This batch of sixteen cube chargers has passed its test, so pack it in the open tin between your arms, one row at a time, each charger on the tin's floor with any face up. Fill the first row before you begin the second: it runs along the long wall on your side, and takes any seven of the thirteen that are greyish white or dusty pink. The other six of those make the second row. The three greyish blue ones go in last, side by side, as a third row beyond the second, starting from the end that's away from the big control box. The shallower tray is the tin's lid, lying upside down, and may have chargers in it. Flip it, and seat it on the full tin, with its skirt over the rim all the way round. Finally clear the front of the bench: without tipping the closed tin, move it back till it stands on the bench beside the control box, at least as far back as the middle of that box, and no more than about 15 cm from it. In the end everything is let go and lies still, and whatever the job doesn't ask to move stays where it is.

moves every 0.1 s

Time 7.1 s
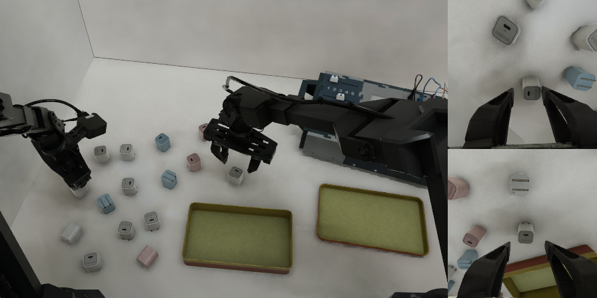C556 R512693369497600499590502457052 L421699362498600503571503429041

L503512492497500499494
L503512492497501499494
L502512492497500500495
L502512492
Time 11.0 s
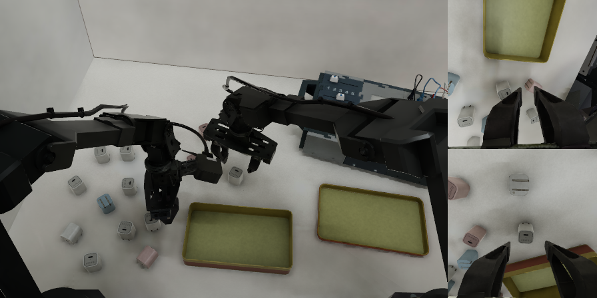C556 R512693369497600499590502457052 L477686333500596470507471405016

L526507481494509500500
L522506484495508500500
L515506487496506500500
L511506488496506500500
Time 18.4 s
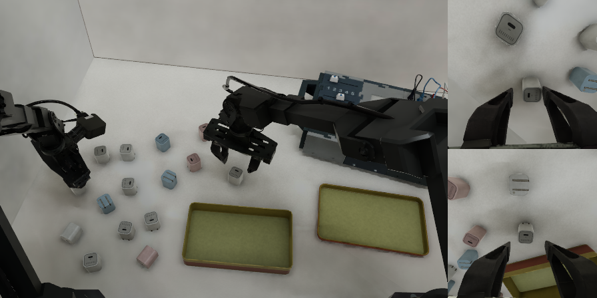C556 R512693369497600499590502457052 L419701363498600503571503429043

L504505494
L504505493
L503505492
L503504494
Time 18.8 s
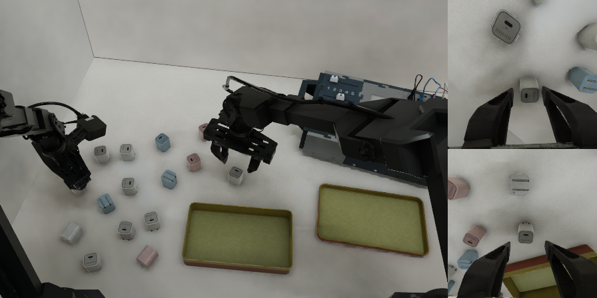C556 R512693369497600499590502457052 L420702362498600502571502430043

L502502497
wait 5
L500500500
hold
hold
hold
L500501500500500500493
L500501500500500500493
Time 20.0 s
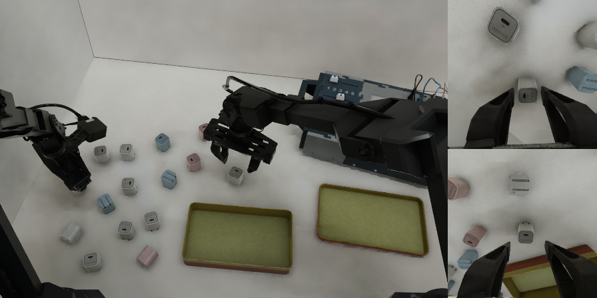C556 R512693369497600499590502457052 L420702362499600501571502430038

hold
hold
hold
hold
L500499500500500500479
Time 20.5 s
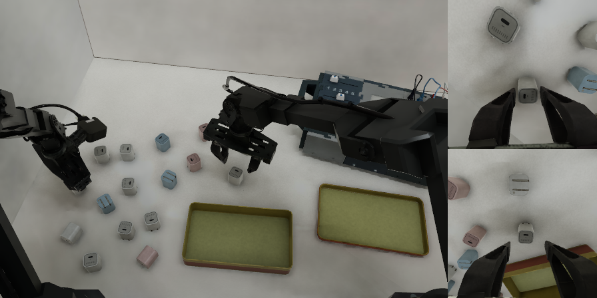C556 R512693369497600499590502457052 L420702362499600501571502430033

L500499500500500500479
L500500500500500500487
L500500500500500500487
L500499500500500500487
hold
L500499500
L500486500
L500474500
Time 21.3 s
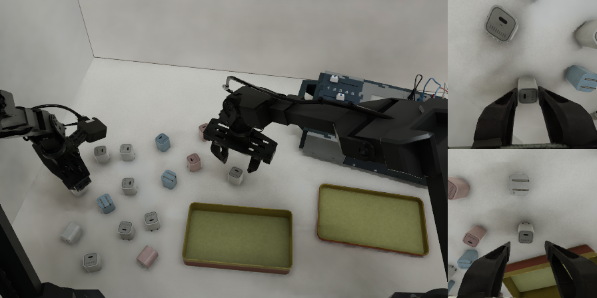C556 R512693369497600499590502457052 L420701361499600500571500430029

L504464499498506499490
L508460499497512499490
L520468495496515498490
L530475493496515498490
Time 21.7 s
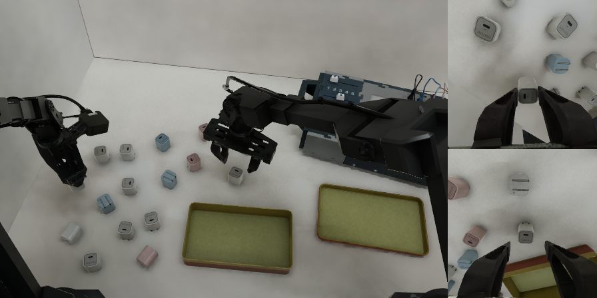C556 R512693369497600499590502457052 L424691358501600493561494421029

L524485495498511499490
L526491490498510499490
L530493486497510499490
L533493485497510498490
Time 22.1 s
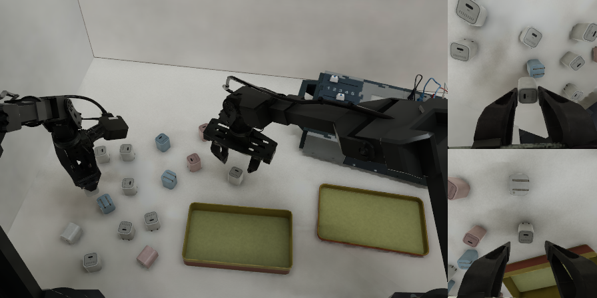C556 R512693369497600499590502457052 L434689353501599488551489414029

L537494484497511498490
L537495483497511498490
L535495484496511498490
L536496483496511498490
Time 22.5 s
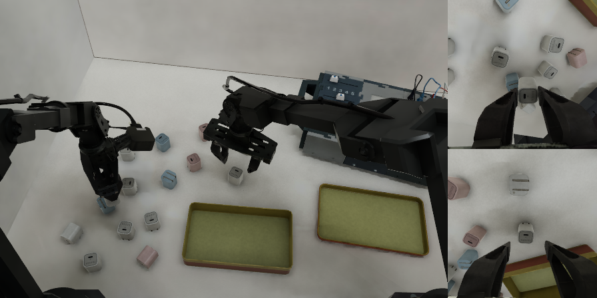C556 R512693369497600499590502457052 L446688347502598482538483409029

L537496482496511498490
L535497483496510498490
L535497483496510498490
L536497482496511498490
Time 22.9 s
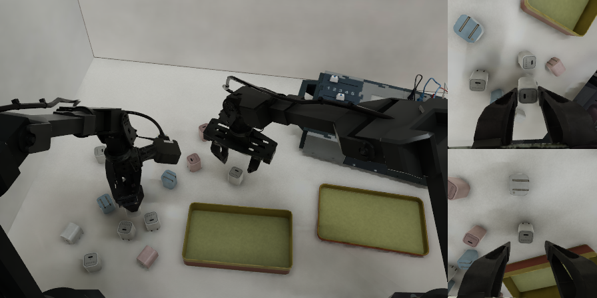C556 R512693369497600499590502457052 L458688341501597476525477406029

L535497482496510498490
L536497481496510498490
L536498481495510498490
L535498481495510498490
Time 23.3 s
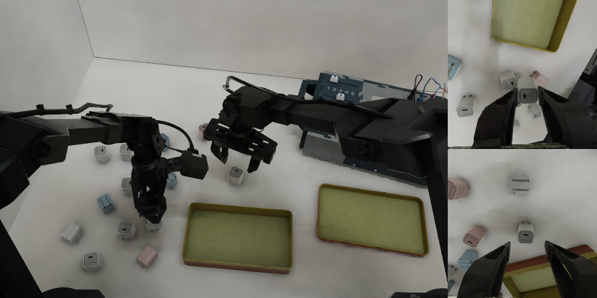C556 R512693369497600499590502457052 L470687335500596471512471405029

L535500482495510498490
L532502486496509498490
L529502489497508498490
L525501492498506498490
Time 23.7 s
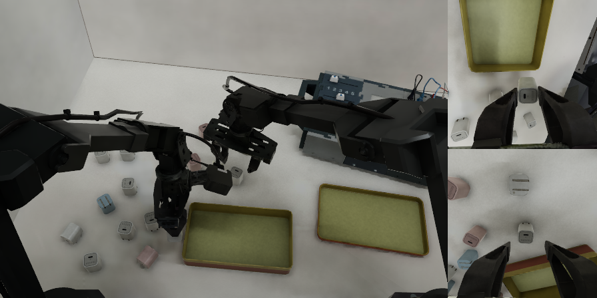C556 R512693369497600499590502457052 L480688329498594467501467406029

L518500495498504499490
L515500497498505499490
L514500498498505499490
L514500497498505499490
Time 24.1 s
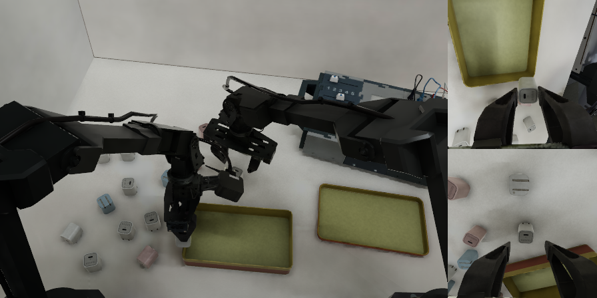C556 R512693369497600499590502457052 L484688327497593464496464407029

L513500498499505499490
L512500498499505498490
L512500498499504498490
L511499498498504499490
